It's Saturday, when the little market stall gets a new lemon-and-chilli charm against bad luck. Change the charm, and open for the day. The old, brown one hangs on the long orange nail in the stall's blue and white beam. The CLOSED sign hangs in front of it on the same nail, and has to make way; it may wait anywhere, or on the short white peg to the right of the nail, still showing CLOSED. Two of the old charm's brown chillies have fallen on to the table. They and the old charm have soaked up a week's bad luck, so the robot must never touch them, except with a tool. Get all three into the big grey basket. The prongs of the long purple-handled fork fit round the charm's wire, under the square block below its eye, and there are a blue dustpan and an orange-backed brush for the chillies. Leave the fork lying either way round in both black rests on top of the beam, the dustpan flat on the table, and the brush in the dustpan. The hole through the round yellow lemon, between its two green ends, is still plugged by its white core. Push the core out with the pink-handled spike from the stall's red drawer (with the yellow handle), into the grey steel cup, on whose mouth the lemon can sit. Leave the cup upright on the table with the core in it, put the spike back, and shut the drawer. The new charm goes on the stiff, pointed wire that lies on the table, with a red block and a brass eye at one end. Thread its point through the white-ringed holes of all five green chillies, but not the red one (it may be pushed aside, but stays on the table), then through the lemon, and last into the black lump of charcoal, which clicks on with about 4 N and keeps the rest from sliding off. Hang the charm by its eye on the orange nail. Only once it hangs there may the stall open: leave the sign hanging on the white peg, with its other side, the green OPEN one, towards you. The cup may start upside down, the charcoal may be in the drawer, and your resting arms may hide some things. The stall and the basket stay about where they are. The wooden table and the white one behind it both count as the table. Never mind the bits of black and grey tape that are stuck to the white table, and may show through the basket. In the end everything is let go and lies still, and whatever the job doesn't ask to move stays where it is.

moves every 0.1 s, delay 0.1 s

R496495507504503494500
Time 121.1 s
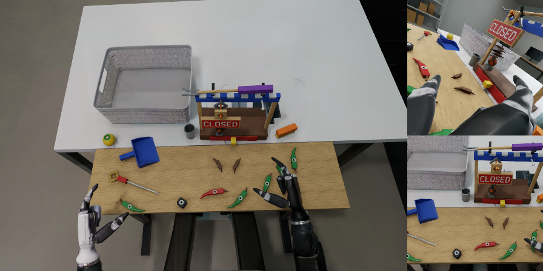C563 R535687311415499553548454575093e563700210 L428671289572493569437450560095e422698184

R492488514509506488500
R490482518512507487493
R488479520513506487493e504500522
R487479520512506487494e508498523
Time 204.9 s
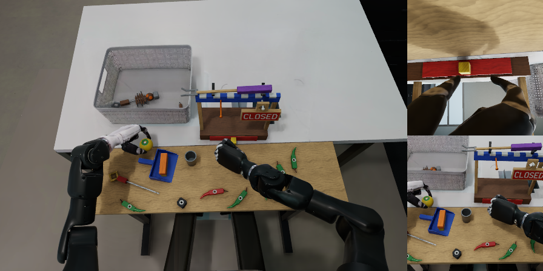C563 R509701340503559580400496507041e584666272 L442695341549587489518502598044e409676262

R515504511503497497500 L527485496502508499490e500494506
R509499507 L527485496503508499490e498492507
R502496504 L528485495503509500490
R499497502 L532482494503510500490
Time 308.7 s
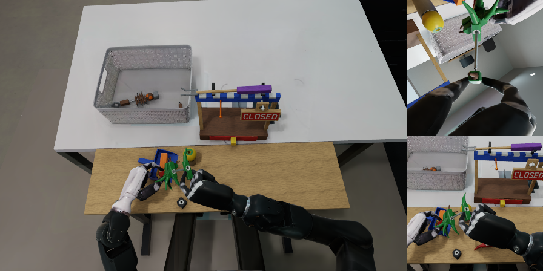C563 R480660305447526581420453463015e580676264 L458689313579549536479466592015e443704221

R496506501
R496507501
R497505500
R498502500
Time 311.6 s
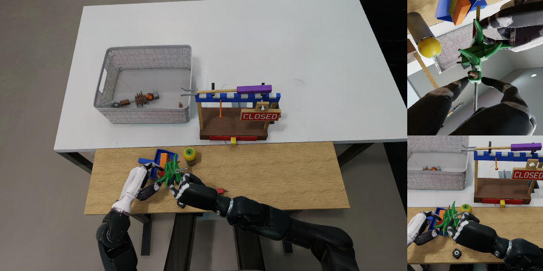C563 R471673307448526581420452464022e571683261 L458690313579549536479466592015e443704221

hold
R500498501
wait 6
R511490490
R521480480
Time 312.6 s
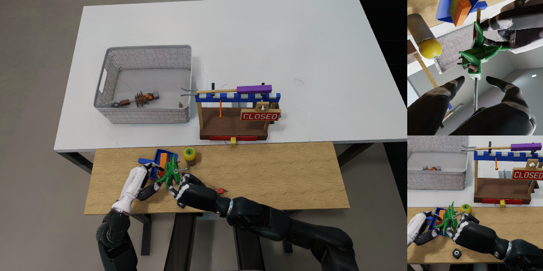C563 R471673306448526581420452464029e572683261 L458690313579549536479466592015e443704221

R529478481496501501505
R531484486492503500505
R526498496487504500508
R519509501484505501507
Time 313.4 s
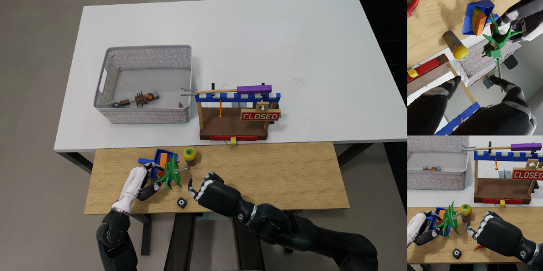C563 R487671302453552571419442490040e583680257 L458690313579549536479466592015e443704221

R510509512482506502509
R508506516482507502508
R506504519483507502509
R503501520484506502507
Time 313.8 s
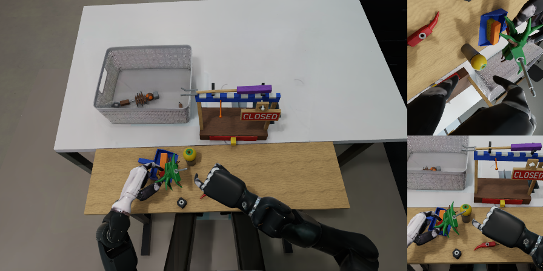C563 R491676306458570558421441514049e583680258 L458690313579549536479466592015e443704221

R502500520483506502509
R501499521483506502507e486496514
R499498521484506502509e484496515
R497497521483506503507
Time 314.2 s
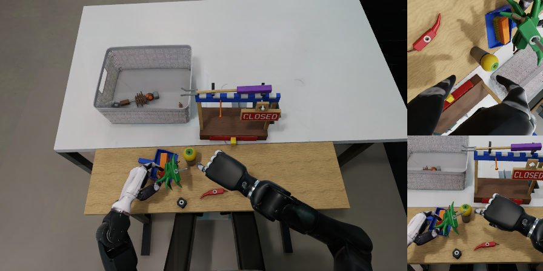C563 R492678313460582541424446536057e580678263 L458690313579549536479466592015e443704221

R495498519483505502508
R494498521483505502507
R490499519483505502506
R488500518483505502505
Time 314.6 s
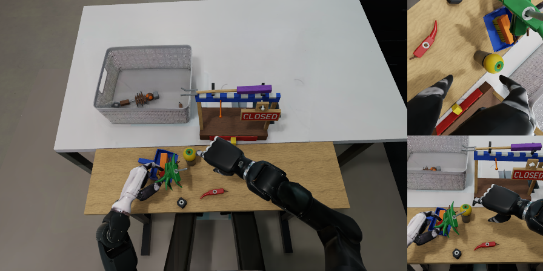C563 R491679320461590521429456555064e573675269 L458690313579549536479466592015e443704221

R485500515482504502500
R484500515482504502500e468495515
R482500515482504502500e466494514
R479500512481504503500
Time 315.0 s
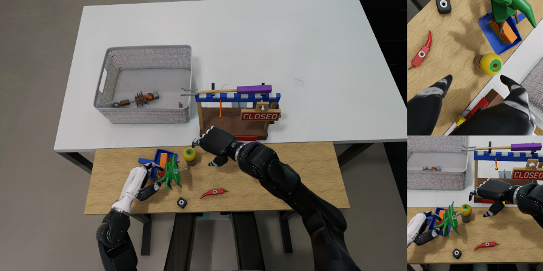C563 R487681326460592499434472570065e564672275 L458690313579549536479466592015e443704221

R480500511483503502500
R483498511486503501500
R487498509489502501500
R490499506492501501500
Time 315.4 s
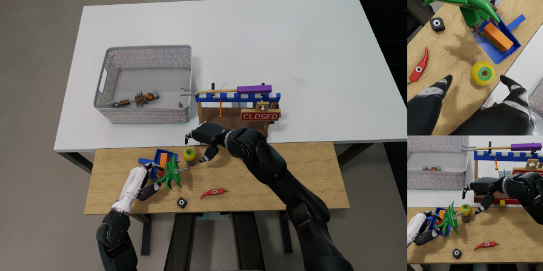C563 R481683330457588480438487577065e555669280 L458690313579549536479466592015e443704221

R493502505494501500500
R494504504495501500500
R494504503495501501500
R495504502495501501500
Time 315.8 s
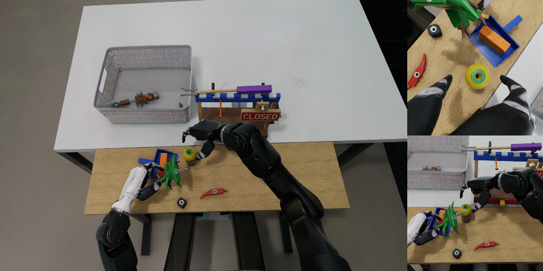C563 R479684332456586473440494580065e551666282 L458690313579549536479466592015e443704221

R495503502496500500500
R496501501
R497499501
R498499500
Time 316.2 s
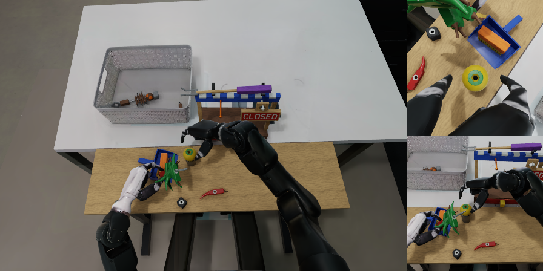C563 R478686333456585470440498580065e549665283 L458690313579549536479466592015e443704221

hold
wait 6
R500508500
R500515500500501501500
R501518499
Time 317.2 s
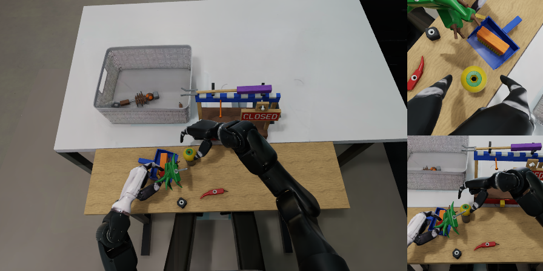C563 R477686333456585470440496580065e549666283 L458690313579549536479466592015e443704221

R502514498
R502512499
R501511500
R501512499
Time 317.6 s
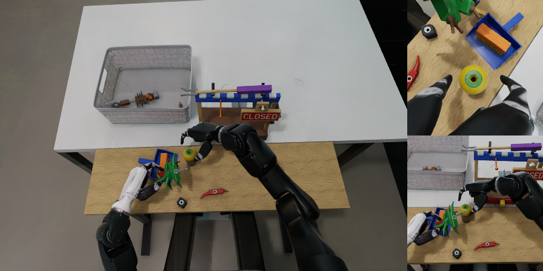C563 R477690333454584470440496580065e549667281 L458690313579549536479466592015e443704221

R501512499
R501512499
R501512499
R501510499
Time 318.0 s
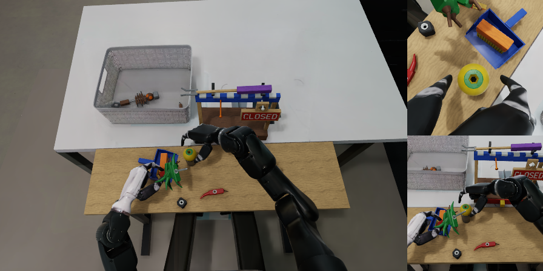C563 R477693333454584470440496580065e548668281 L458690313579549536479466592015e443704221

R501507499499500499460
R501504499500500499460
R501503499500500500460
R501502500500500500460
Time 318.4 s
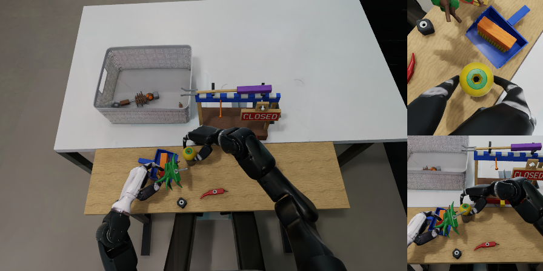C563 R477695333455584470440497580044e548669280 L458690313579549536479466592015e443704221

R501502500500500499460
R501502500500500500460
hold
hold
hold
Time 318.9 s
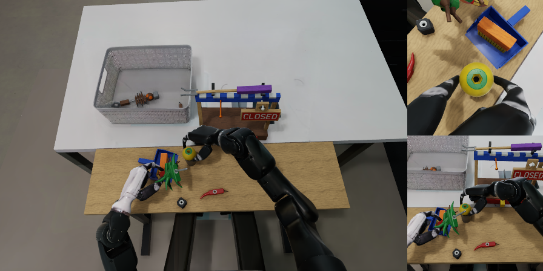C563 R477695333455584470440496580044e549669280 L458690313579549536479466592015e443704221

hold
R506480498500500502490
R512459497501500504490
R522451491505498511490
R531453486507496517490
R529462476506496518490
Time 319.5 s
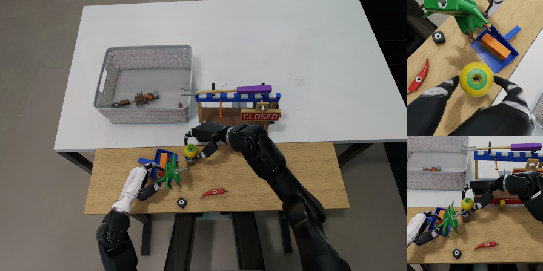C563 R481680329447579470438487577044e554670279 L458690313579549536479466592015e443704221

R522467471505497517490
R512462467505495517490e523514482
R506458467506495517490e517510485
R503457468507495517490
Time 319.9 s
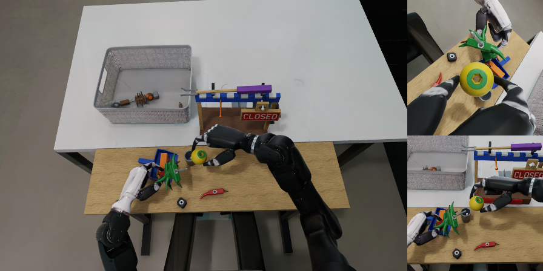C563 R487665317430565471439466571044e564676272 L458690313579549536479466592015e443704221

R501456468507495518490
R496475479504496512490
R494493490502498505490
R492501495501499503490
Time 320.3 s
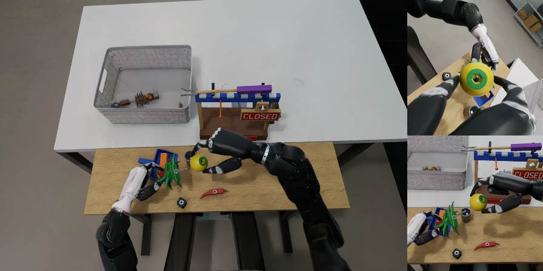C563 R487652308420553471443451566044e565679268 L458690313579549536479466592015e443704221

R492500496501499503490
R492501496501499503490
R493501497
R496500498
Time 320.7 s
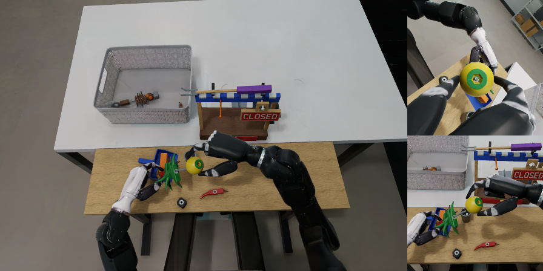C563 R485653307419551471444448565044e563681267 L458690313579549536479466592015e443704221

R498498499
R499498499
R500498499
R500498500
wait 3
R497502500501499500490
R495505501
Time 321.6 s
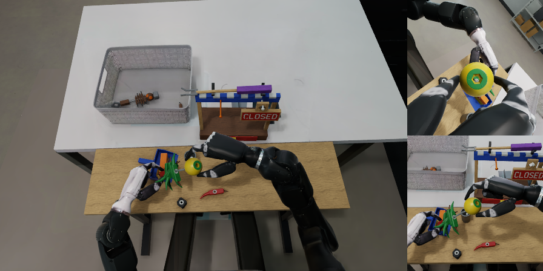C563 R484654306419551471444447564044e563682266 L458690313579549536479466592015e443704221

R495507502
R496506501
R496507501
R495508501
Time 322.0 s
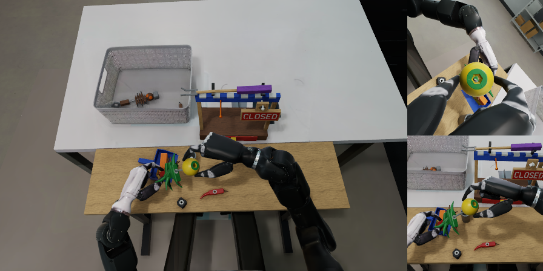C563 R482655307419551471444447563044e562682266 L458690313579549536479466592015e443704221

R497506501
R497505501
R496506501
R495508501
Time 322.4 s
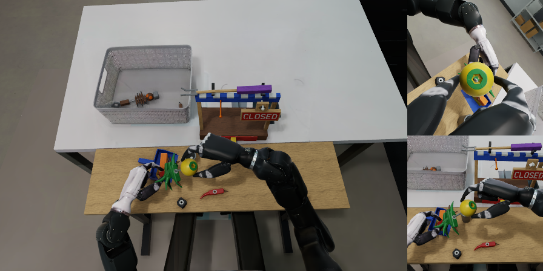C563 R481657307419551471444447563044e561683266 L457690313579549536479466592015e443704221

R496506500
R498503500
hold
hold
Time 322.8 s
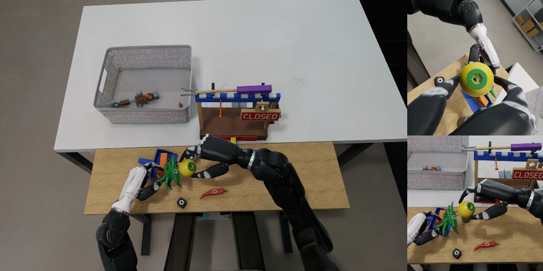C563 R480659308419551471444447563044e560683265 L458690313579549536479466592015e443704221

hold
R496506501
R492512502
R490515502
R491513503
R493510502
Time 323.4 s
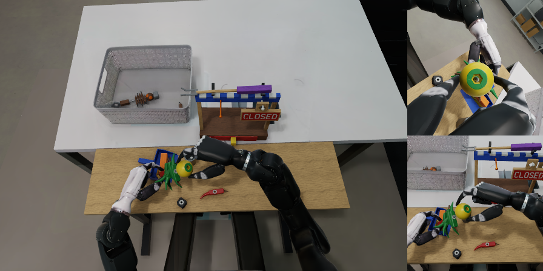C563 R477663308419551471444447563044e558684264 L458690313579549536479466592015e443704221

R496506501
R497505501
R497505501
R496506501
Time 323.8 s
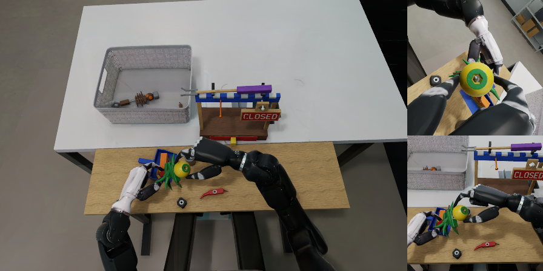C563 R475666309419551471444447563044e557685264 L458690313579549536479466592015e443704221

R496507501
R495507501499500501490
R497505501e505498502
R499502500e507497503
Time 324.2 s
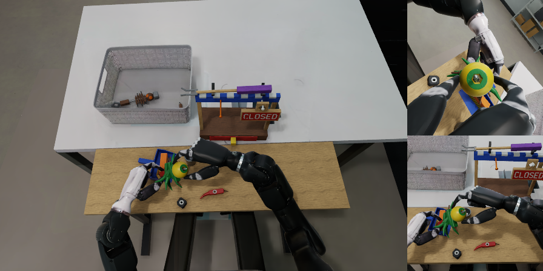C563 R473668309418550471444446564044e556685263 L458690313579549536479466592015e443704221

hold
hold
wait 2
R501500501500500499524
R501500501500500499524
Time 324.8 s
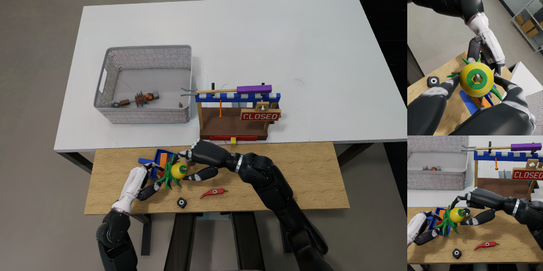C563 R473669309418550470444447564044e557685263 L458690313579549536479466592015e443704221

R500499500500500500517
R500500500500500500505
hold
hold
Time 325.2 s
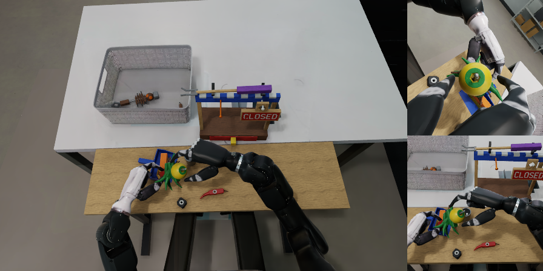C563 R473668309419550470444447564058e558685264 L458690313579549536479466592015e443704221

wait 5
R513489502
R526478504
R527476504507499498500
R520481501513498496500
R508490497516496495500
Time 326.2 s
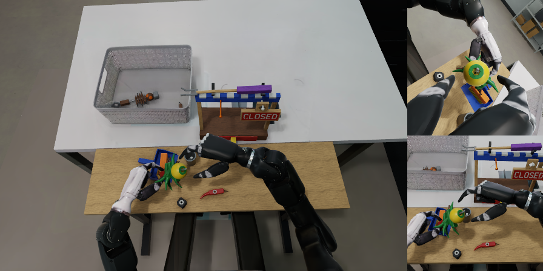C563 R481662310420552471443445561058e562682266 L458690313579549536479466592015e443704221

R501497495518495495500
R497500494518495495500
R496499494518495496500e513487509
R497499495518494496496e516485511
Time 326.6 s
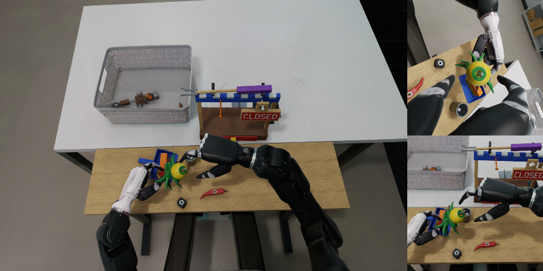C563 R481661307425563480435437543058e565679268 L458690313579549536479466592015e443704221

R499501496519494494500
R499500496519495495500
R497499494518494496500e516481511
R498499494518494497500e525471515
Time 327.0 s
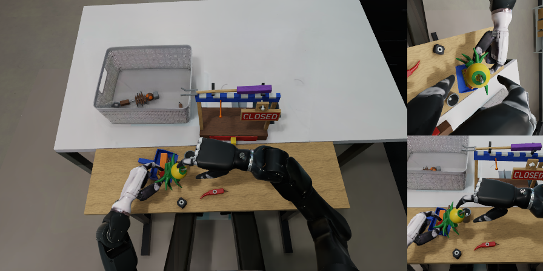C563 R480661305430571492429433520058e570674272 L458690313579549536479466592015e443704221

R501501497519494494500
R502501498519494494500
R500500497519494496500
R501501496519494495494
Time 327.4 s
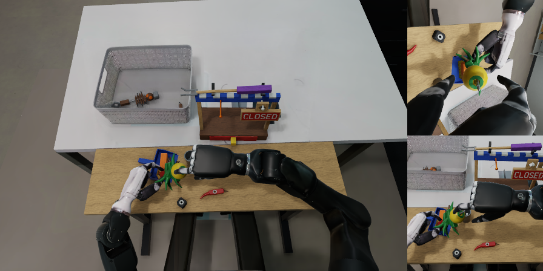C563 R479662303434575505425434497058e577664277 L458690313579549536479466592015e443704221

R500502495519493495494e511473511
R500504495518492496500e509475510
R500506496518493495500
R500511496518493495500
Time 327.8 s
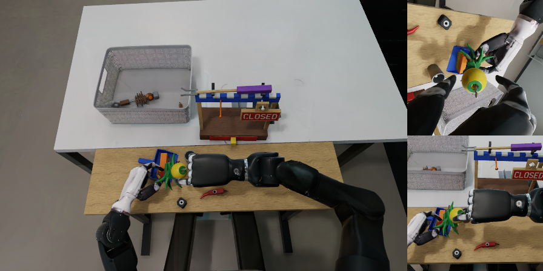C563 R479664302438576520422443473054e581656280 L458690313579549536479466592015e443704221

R499515492517492496500e503487505
R501522490516492494500
R503524489516492494500
R501529487515491495500
